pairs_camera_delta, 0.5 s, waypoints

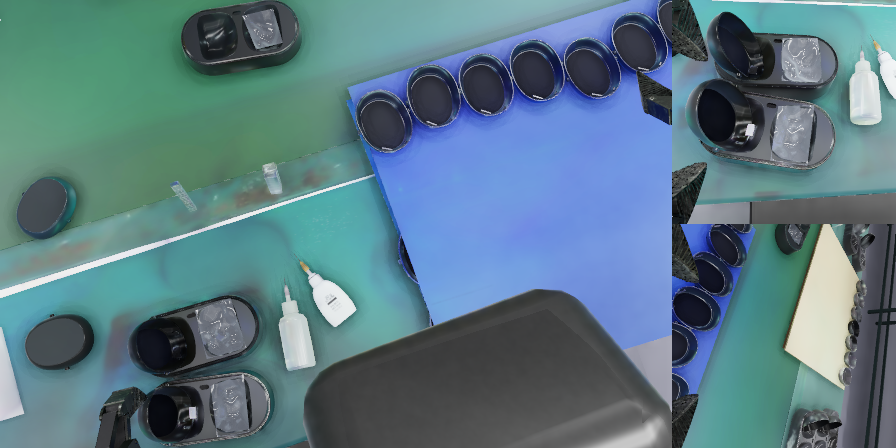R 390 -219 986, -52 -53 67, 77 -63 11, 95. L -232 261 1038, 9 -20 98, 28 94 17, 89. Camera 1168, 0 -15 -99

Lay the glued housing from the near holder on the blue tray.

L: position x=+3 y=-5 z=+49 rotation rx=-2.3 ry=-0.6 rz=-1.8 grip=-1
